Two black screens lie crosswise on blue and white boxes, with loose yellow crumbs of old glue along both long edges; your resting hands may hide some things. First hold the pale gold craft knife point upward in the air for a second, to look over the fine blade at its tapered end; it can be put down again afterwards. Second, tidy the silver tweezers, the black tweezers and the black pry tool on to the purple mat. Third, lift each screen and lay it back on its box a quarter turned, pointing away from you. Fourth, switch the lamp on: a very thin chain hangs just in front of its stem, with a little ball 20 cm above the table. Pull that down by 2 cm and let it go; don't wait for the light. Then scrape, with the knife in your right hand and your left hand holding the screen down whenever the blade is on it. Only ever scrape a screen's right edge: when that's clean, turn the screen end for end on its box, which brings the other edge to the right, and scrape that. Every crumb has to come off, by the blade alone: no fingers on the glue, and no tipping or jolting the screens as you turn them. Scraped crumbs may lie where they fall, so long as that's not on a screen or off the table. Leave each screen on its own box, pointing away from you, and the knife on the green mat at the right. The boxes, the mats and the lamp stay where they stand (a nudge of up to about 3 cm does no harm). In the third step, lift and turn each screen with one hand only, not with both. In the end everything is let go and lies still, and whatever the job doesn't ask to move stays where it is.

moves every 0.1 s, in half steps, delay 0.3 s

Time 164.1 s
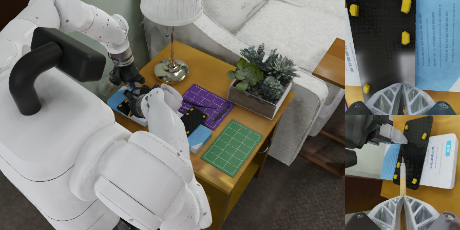C550 R465742463463571560571563469007e508689342 L467762500522597493424521562000e427636450

L498502496
L498502496
L498502496
hold
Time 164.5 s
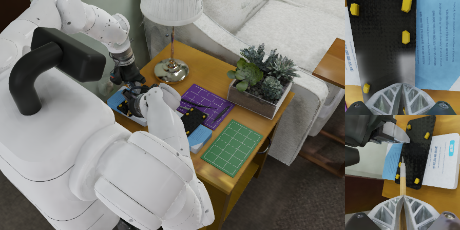C550 R464742464463571560572563469007e508688342 L467763500521598493424521562000e428637450

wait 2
R487518487
R471538474
R458552461
R456556460
R465548465
R480536479
R495526492
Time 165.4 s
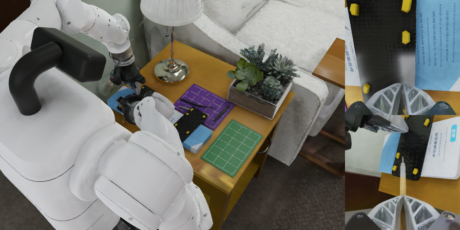C550 R458750459464571561572562469007e507689339 L467763500521598493424521562000e428637450

R505516496
R510506494
R527504490
R541504490
